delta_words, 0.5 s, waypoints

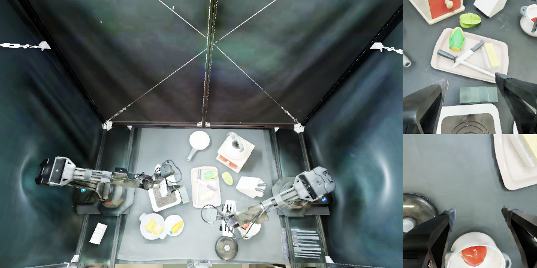R 133 1156 131, -24 96 13, 15 -10 98, 59. L -82 1085 293, 78 59 19, 34 -14 -93, 59. Camera 1250, 2 89 45, 100 -3 0

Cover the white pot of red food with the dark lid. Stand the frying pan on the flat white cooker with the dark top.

R right 17 down 9 near 103 tipnear 3 ccw 29 tipright 12 L right 30 down 35 away 93 tipnear 5 ccw 22 tipleft 24
